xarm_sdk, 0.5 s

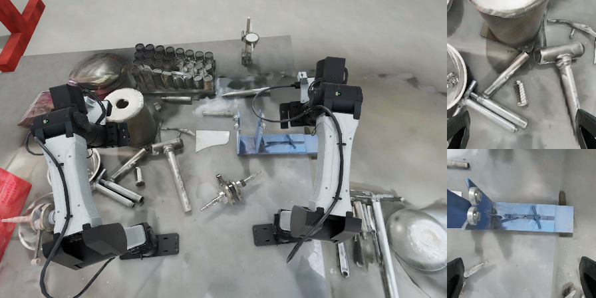R 275 -282 302, 47 -2 -88, -3 -100 1, 98. L 278 282 271, 42 1 -91, 2 -100 0, 93. Camera -116 -34 873, 48 -2 -88, -9 -100 -2
right.set_servo_cartesian([274.6, -281.9, 302.0, 179.5, -28.0, -1.3])
right.set_gripper_position(850)
left.set_servo_cartesian([278.2, 281.6, 271.5, -179.9, -25.0, 1.0])
left.set_gripper_position(805)

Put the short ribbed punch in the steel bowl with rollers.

left.set_servo_cartesian([267.1, 281.3, 205.6, -180.3, -19.7, 6.5])
left.set_gripper_position(672)
